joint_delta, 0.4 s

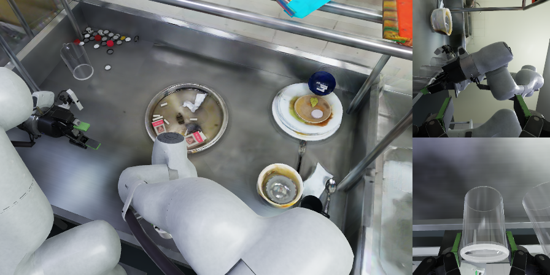R joints 82 34 -24 -112 41 124 32, 220 208 38, -38 0 -93, 0 -100 0, 63. L joints 46 27 9 -116 -43 58 70, 333 449 258, 0 -100 1, 0 1 100, 88. Camera 1 -10 974, 51 18 -84, 33 -94 0

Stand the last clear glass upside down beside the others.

R496512500524498489508459 L500499500500500500500499
